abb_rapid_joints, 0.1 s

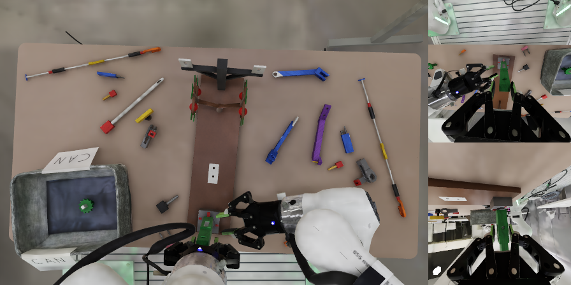R joints 56 -15 -19 -155 82 130 50, 265 -16 110, -22 84 -50, -97 -25 0, 40. L joints -40 -20 -14 -126 -5 108 134, 256 28 235, 0 0 -100, 6 100 0, 43. Camera 455 -8 852, 2 2 -100, -1 -100 -2
T_ROB_R: MoveAbsJ [55.7,-15.1,-19.0,-154.9,81.9,129.9,50.4], vmax, fine, tool0;
T_ROB_R: g_MoveTo 40.2;
T_ROB_L: MoveAbsJ [-40.0,-19.6,-13.6,-125.7,-4.8,107.5,133.6], vmax, fine, tool0;
T_ROB_L: g_MoveTo 43.4;

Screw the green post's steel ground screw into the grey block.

T_ROB_R: g_MoveTo 40.5;
T_ROB_L: MoveAbsJ [-37.6,-19.7,-15.7,-125.7,-5.4,107.5,111.5], vmax, fine, tool0;
